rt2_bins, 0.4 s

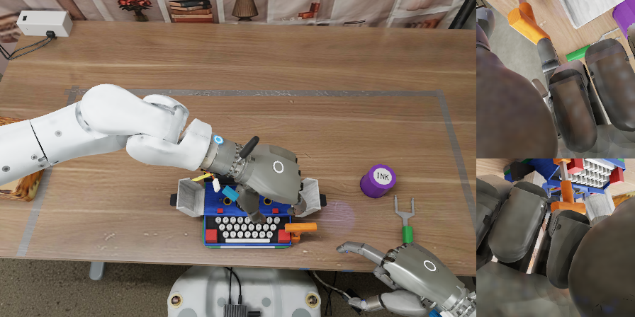R 264 -191 119, 8 61 -79, -96 -17 -23, 78, tips -75 -120 231, -71 -213 232, -30 -138 134, -6 -138 134, 8 -149 123. L 370 -50 161, -2 -5 -100, 27 -96 4, 40, tips -68 140 222, -68 194 223, -35 150 122, -17 156 123, 5 158 114. Camera 182 13 778, 44 1 -90, 1 -100 -1

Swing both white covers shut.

0 128 128 128 128 128 128 40 128 128 128 128 127 128 128 128 128 128 128 128 128 128 128 136 166 127 105 152 173 140 128 128 128 128 128 128 128 128 128 128 128 128 128 128 128
